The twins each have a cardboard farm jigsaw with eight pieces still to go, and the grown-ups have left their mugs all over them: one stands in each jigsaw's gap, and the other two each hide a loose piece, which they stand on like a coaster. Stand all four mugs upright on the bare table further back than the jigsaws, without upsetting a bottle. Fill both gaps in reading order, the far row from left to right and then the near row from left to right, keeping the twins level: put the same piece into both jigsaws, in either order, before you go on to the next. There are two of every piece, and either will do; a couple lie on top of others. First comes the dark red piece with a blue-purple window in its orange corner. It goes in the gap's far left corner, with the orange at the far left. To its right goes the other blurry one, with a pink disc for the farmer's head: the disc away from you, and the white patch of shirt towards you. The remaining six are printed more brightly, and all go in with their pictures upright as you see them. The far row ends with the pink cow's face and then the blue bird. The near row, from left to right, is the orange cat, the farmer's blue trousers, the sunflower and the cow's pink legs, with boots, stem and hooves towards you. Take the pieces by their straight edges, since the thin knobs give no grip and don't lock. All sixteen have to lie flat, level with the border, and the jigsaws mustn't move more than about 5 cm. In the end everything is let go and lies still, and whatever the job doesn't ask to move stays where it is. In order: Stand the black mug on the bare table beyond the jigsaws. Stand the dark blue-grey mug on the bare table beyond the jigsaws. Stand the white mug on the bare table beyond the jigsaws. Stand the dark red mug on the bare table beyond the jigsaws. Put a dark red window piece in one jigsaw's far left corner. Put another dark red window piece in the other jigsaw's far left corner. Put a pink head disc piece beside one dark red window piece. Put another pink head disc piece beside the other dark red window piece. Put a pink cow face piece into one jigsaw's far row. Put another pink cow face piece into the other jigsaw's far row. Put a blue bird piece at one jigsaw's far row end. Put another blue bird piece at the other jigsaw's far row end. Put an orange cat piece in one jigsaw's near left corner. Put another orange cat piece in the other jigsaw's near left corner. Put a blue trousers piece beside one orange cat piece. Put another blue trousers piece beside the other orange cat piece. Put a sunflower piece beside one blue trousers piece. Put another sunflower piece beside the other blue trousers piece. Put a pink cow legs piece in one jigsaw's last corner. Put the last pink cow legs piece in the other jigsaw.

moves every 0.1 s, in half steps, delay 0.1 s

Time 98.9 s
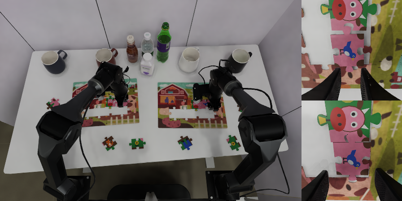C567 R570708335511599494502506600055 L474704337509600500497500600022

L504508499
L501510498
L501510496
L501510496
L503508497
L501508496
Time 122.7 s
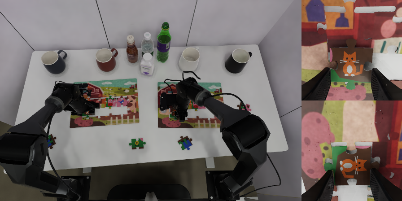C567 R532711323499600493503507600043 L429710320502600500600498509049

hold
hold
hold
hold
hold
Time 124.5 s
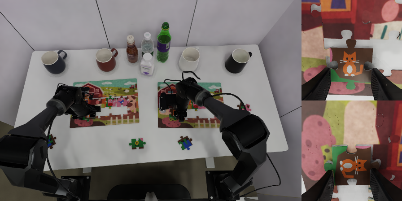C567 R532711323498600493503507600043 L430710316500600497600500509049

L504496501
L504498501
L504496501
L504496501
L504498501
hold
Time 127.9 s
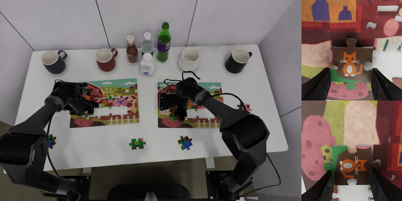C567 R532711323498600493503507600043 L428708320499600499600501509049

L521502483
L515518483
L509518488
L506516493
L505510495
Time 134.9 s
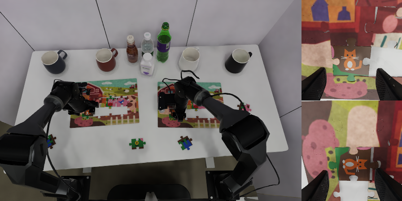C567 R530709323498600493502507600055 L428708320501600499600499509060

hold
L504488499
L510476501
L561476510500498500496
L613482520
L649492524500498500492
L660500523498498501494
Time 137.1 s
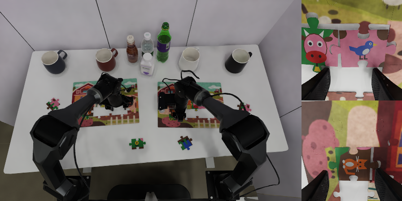C567 R530709323498600493502507600055 L463711328500600499600500510050

L497500510
L497486503
L496472499
L497470497
L498472499
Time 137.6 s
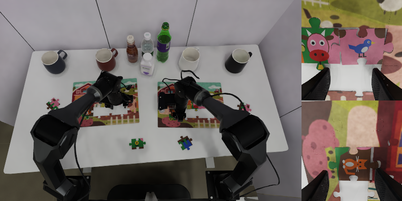C567 R530709323498600493502507600055 L463709329500600498600501510050

L498482501
L498492501
L499496502
L499498504
L499498504
L499498504
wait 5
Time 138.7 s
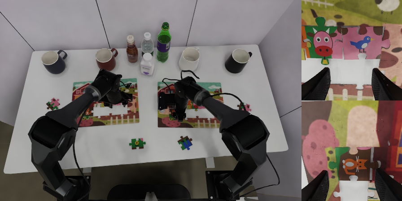C567 R530709323498600493502507600055 L463706329499600499600501510050

R500494500 L500488500502500501500
R500488500 L500476500504500499500
R502472494 L464468480504472499500
R501456490501496498500 L432466461502442501500
R503462459505484495500 L394484440499410504505
R506474431508470492500 L374502430496392507505
R509494405509458488500 L365512424498386508506
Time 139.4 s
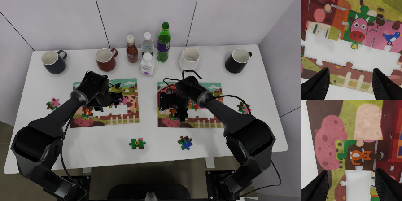C567 R531703319500600494498506600055 L452700322498600499592502539053

R509506399510454486500 L365514426500384508500
R508510401512452487506 L365514426501384511505
R508510401512452487506 L367514426501382511500
R508516411511456489500 L367514426503382511505
R506520419509462488500 L367514426505384514500
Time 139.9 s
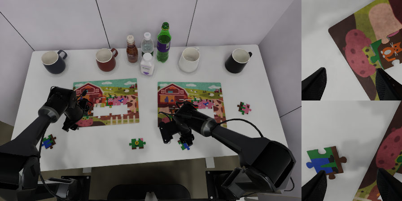C567 R534704297511599501467503595060 L424701306492600494534508594061

R502524449508474492500 L365514424507384514505
R499526473505486497500 L365514424506386516500
R496520491504494499500 L394526440507410514500
R495514496 L423538454505432512500
R496510499 L459538476504462507500
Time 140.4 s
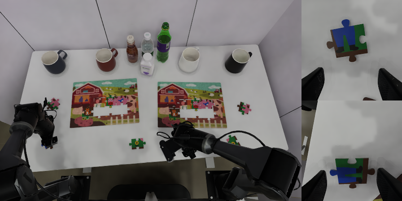C567 R535707288514599506455501589060 L399703293488599490460505591066

R498508499 L479532486503480503500
R498506499 L493524494500492500500
R498506499 L500518494
R498506501 L502514494
R498506499 L502512494
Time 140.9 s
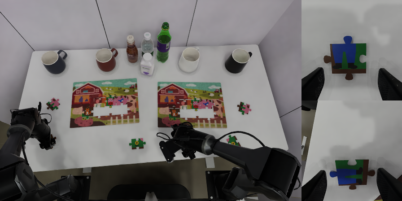C567 R535708288514599507455500589060 L395707291486599491450501586066

R500504500 L502512494
L502512494
L502510494
L501506496
hold
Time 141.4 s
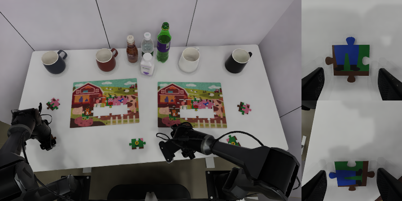C567 R535708288515599507454500589060 L395708291487599490449502586066

hold
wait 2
R500506500 L502506501502496499500
R500512500 L502512501505494497500
R500518500501500498500 L502518501505494497500
R500520500 L503520503505494497500
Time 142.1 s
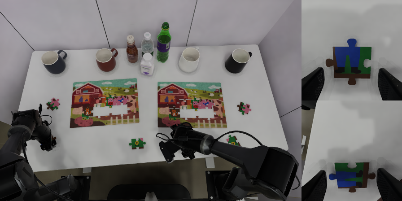C567 R535709288515599507454501589060 L395709290487599490447502585066

R500516500 L503518503
R498512499 L503514503
R498508499 L503508503
R498504499 L503502503
R500504500 L504502501
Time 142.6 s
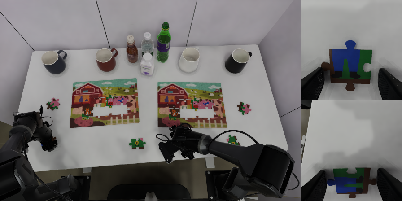C567 R535712288516598507454501589061 L395712290487599492446500584066

R500504500 L504502499
R500504500 L506502500
R500504500 L506502500
R500504500 L504502499
R500504500 L504502499
L506502500
L504502499
L504502501
L504502501
L504502499
R500504500500500500474 L504502499501500498474
R500504500500500500474 L504502501501500498474
R498504499502500501486 L501502504502500501486
R498504499502500501492 L499500504502500501492
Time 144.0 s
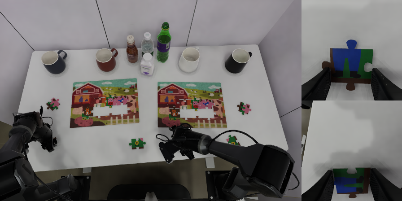C567 R535712288516598507454501589043 L395712290488599491446501584049

R498504501501500502492 L499500504502500501492
R498504501499500502492 L499500504502500501492
R498492501 L499496504
R498480499 L499490504
R503466511505534505490 L503472505502504501490
R509452521508566510490 L506456508500510500490
R512452532513598514490 L528452520499534498490
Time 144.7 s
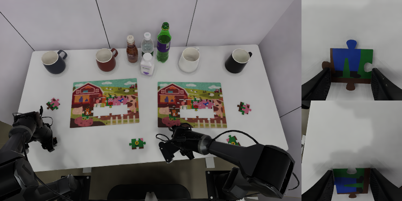C567 R535711288516598508459499591043 L395711290489599492445501584049

R515462535512612516490 L547456527495558495490
R515472537510618515490 L562468531491574494490
R515476537510620515490 L565476534491582494490
R515478537511620513490 L567482535493584494490
R515482537509620513490 L567486535491584494490
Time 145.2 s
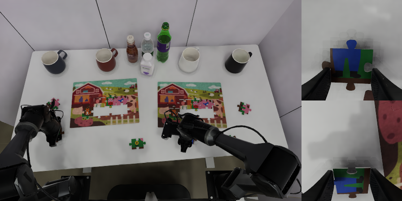C567 R539707296512599506533491594043 L406706297490599495483503598049

R515482537509620513490 L567486535491584494490
R517484538507620512490 L567486535493584494490
R515484537506620510490 L567486535493584494490
R515486537506620510490 L567486535495584495490
R515486537504620509490 L567486535495584495490
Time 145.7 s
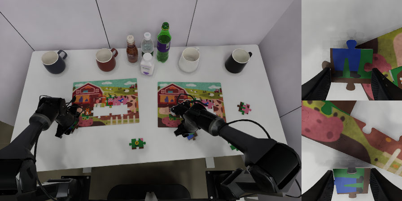C567 R544706304509600503595491531043 L420706305494600498544505590049

R517484538504620509490 L567486535495584496490
R517484538502620509490 L567486535497584497490
R515484535500620508490 L567486535497584497490
R515484535500620506490 L567486535499584498490
R515484535498620506490 L567486537499584498490
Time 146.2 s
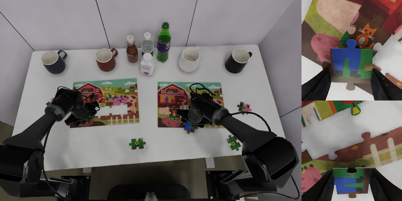C567 R547706311506600500591495458043 L433706313497600500582503557049

R517484536498620506490 L559494533499578498490
R517484536496620505490 L552502529499570498490
R516492533496618505490 L535508518499548498490
R516500533495614505490 L522510512500530500490
R508508523495586503490 L506506508502516501490
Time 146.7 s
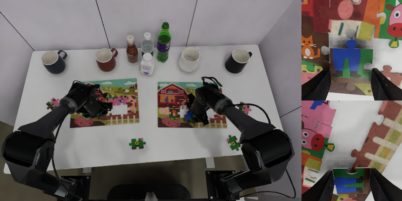C567 R551707318502600496524496403043 L443709318500600498599500514049

R502514517497558503490 L500504508502510501490
R495508511499530504490 L496500505502506501490
R492502508501514502490 L494498500
R492500508501508502490 L494498498
R494500509501506502490 L495498496
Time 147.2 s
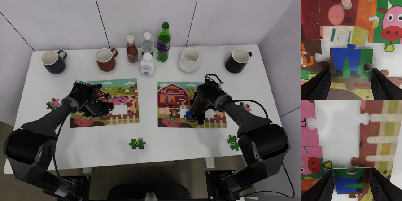C567 R551710319501600493500493400043 L443710320501600500599499512049

R496500507 L495498496
R496498507 L494498498
R496498507 L495498496
R494498507 L497498497
R496498505 L497498497
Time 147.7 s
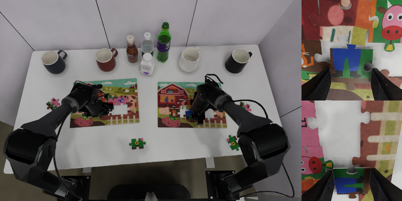C567 R551710319500600494499494400043 L443710320501600500599499510049

R497498503 L496498499
L497498497
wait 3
R500500500
R501500502
R501500504
R502500509
R503502511
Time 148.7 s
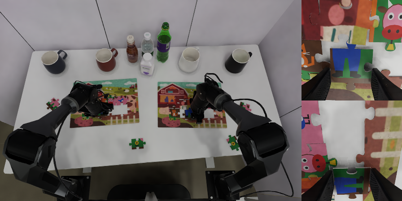C567 R550710321500600494498494400043 L443710319501600500599499510049

R503502511502500501490
R504500509
R505500505
R505500505
R505500504
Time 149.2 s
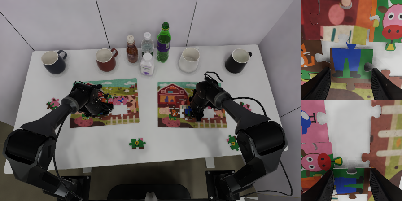C567 R550710322499600495497495400043 L443710319501600500599499510049

R504500501
R504500501
R504500501
R504500501
hold
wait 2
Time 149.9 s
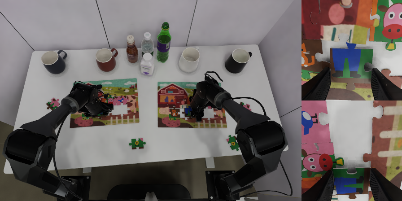C567 R550710323499600495497495400043 L443710319500600500599500510049

hold
R500500500 L499500502
R498500499 L499500504
R492502500 L495500505
R486502498 L493502504
R478502498 L492502508
R472502497 L491500510
R471502494 L492500512
R473502493 L494500515
R477502492 L496500514502502501490
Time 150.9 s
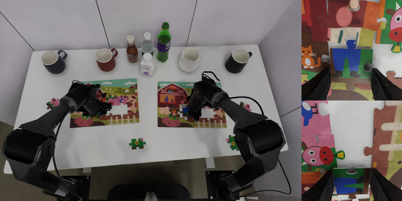C567 R547710323499600496497496400043 L441710320500600500599500511049

R481500493 L499502512
R487500494 L499502510
R489500495 L499502510
R491500495 L501502511
R491500495 L501502511
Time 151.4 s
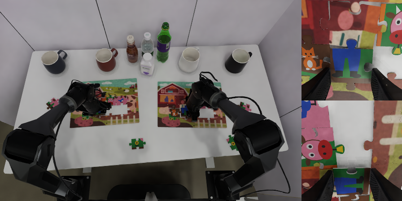C567 R546710323499600496497496400043 L441710321500600500599500511049

R491500494 L500502506
R493500494 L499502504
R495502495
R499500498
hold
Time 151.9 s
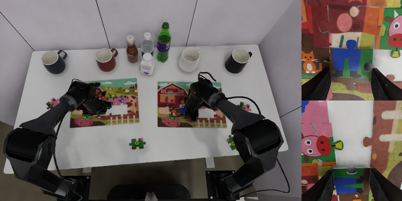C567 R545710323499600496497496400043 L441710322500600501600500510049

hold
L500496500
L500492500
L501478498
L501466496
L508476488
L513488481498500501490
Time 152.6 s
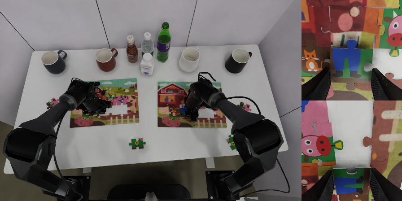C567 R545710323499600496497496400043 L441708322500600500600500510049

L512504485
L508516486
L505518489
L505516491
L506510493
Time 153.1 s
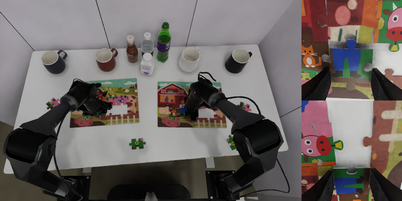C567 R545710323499600496497496400043 L441709320499600498600501509049

L505504495
L505502495
L505502495
L505502495
L504502495
hold
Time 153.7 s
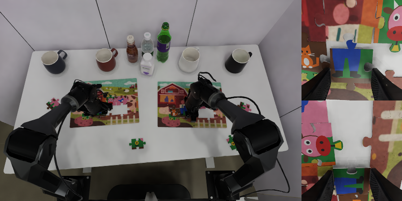C567 R545710323499600496497496400043 L442710320499600498600501509049

hold
hold
hold
hold
hold
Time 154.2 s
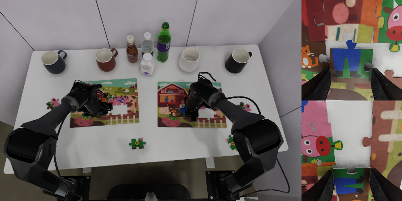C567 R545710323499600496497496400043 L442710319499600499600501510049

L498500499
L498500501
L495500505
L492500508
L491500512502500501490
L489500516
L491500516
L491498516
L494498515
L494500513
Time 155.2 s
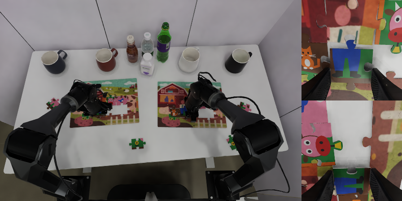C567 R545710323499600496497496400043 L441710320499600499600501510049

L494500513
L494498513
L495498509
L496500505
hold
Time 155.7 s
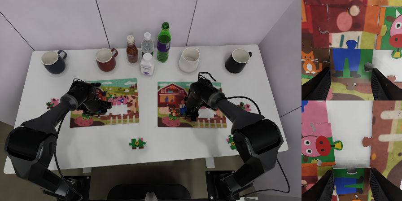C567 R545710323499600496497496400043 L441710322499600499600501510049

hold
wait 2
R500500500502500501514 L500500500500500500514
R500500500502500501514 L500498500500500500513
R500500500500500500509 L500500500500500500509
hold
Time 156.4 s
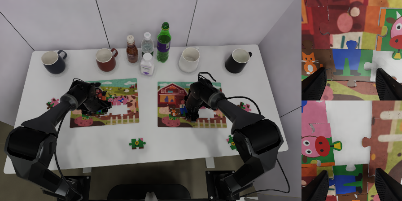C567 R545710322499600495497495400056 L440710322499600499600501510060

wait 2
R500488500 L501492498
R500478500 L500484500
R513454491500484500500 L516468488502500499500
R525432484502466501500 L530454475
R552442469499432502500 L557460449506502500500
R576466456498406501500 L580476428506500500500
